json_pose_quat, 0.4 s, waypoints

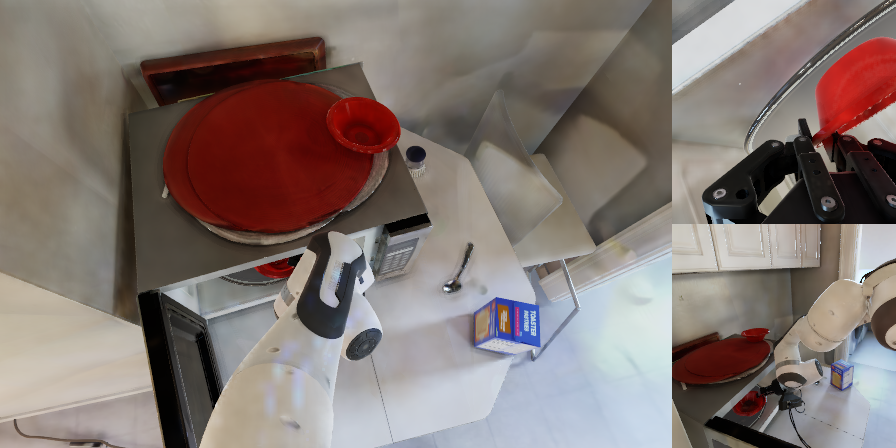R 694 174 118, 77 29 -57, 1 88 47, 18. Camera 344 131 923, 45 -3 -89, -7 -100 0
{"arm": {"position": [0.694, 0.174, 0.118], "rotation": [0.411, 0.107, 0.879, 0.215], "gripper": 0.018}}

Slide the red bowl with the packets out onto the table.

{"arm": {"position": [0.680, 0.170, 0.134], "rotation": [0.411, 0.104, 0.879, 0.216], "gripper": 0.000}}
